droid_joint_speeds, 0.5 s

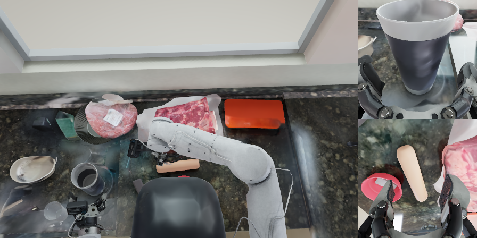R joints 18 -90 -27 -70 11 -14 67, 443 37 112, 5 5 -100, 99 -16 4, 73. L joints 122 -43 -67 -116 43 38 39, 327 324 89, 99 11 -3, 11 -99 0, 120. Camera 41 -13 1262, 44 -2 -90, -4 -100 0

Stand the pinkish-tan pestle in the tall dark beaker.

[-0.03, -0.08, -0.04, 0.06, -0.02, -0.11, 0.00, 0.40, 0.67, 0.24, -0.45, -0.32, -0.08, -0.11, 0.15, 0.00]
